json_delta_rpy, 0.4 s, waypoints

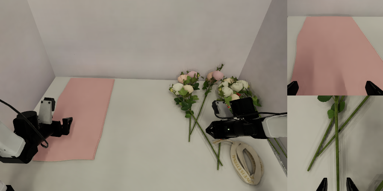R 339 -268 63, 52 37 -77, 28 -93 -26, 28. L 375 370 78, 91 -16 -37, -15 -99 5, 93. Camera -156 16 691, 75 0 -66, 1 -100 1

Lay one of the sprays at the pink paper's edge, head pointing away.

{"right": {"position": {"x": 4.0, "y": 4.4, "z": 2.0}, "rotation": {"roll": 0.0, "pitch": -0.4, "yaw": 1.0}}}
